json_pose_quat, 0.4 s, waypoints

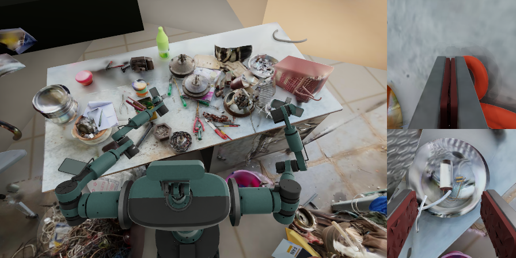R 541 -572 186, 57 -28 -77, -45 -90 -1, 39. L 739 165 25, 62 6 -78, -69 -42 -59, 0. Camera -138 -47 1189, 48 -1 -88, -2 -100 0
{"right": {"position": [0.541, -0.572, 0.186], "rotation": [0.073, 0.916, -0.217, 0.329], "gripper": 0.039}, "left": {"position": [0.739, 0.165, 0.025], "rotation": [0.203, -0.801, 0.498, -0.262], "gripper": 0.000}}

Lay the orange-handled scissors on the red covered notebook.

{"right": {"gripper": 0.038}, "left": {"position": [0.740, 0.165, 0.024], "rotation": [0.201, -0.804, 0.497, -0.258]}}
